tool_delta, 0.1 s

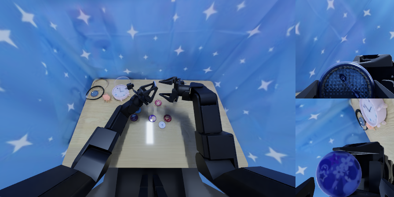R 73 400 294, -91 27 32, 8 87 -49, 69. L 36 400 303, 75 -48 46, 18 -52 -83, 57. Base. Camera 613, 1 87 50, 100 -1 0

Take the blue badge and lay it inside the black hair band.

R500503474499501500498 L513487478512498499459 B500500500
